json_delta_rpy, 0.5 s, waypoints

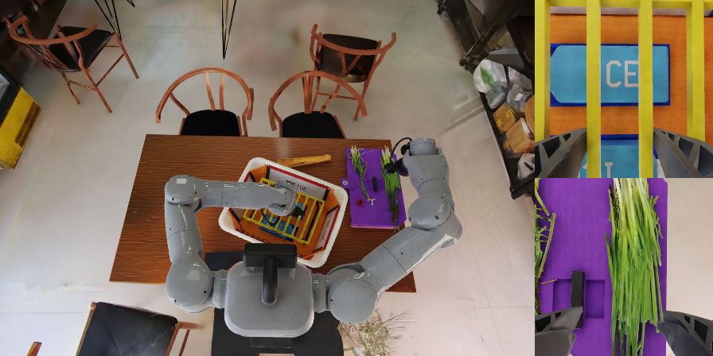R 509 -492 149, 26 -1 -97, -1 -100 0, 60. L 354 -58 97, 21 -11 -97, -37 -93 3, 42. Camera -129 -13 1305, 46 3 -89, 4 -100 -2

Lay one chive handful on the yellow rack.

{"right": {"position": {"x": 0.1, "y": 0.1, "z": 0.1}}, "left": {"position": {"x": -1.4, "y": -0.2, "z": -18.8}, "rotation": {"roll": -0.4, "pitch": 0.3, "yaw": 0.2}, "grip": 0.71}}
